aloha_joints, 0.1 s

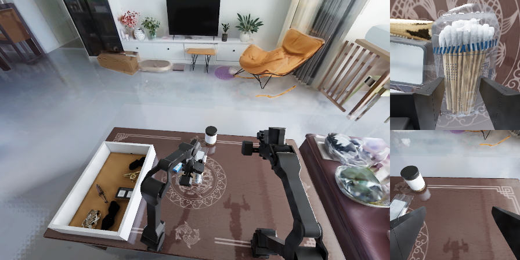R joints 0 70 74 -43 0 1, 357 -231 295, 77 0 -63, -2 -100 -2, 86. L joints -21 108 76 -59 0 75, 317 105 55, -1 0 -100, -99 12 1, 38. Camera -128 35 888, 70 5 -72, 5 -100 -1
[-0.372, 1.890, 1.334, -1.021, 0.006, 1.314, 0.45, -0.005, 1.224, 1.293, -0.753, 0.001, 0.022, 1.00]

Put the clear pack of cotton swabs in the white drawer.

[-0.331, 1.836, 1.359, -1.093, 0.010, 1.281, 0.00, -0.005, 1.224, 1.293, -0.753, 0.001, 0.022, 1.00]
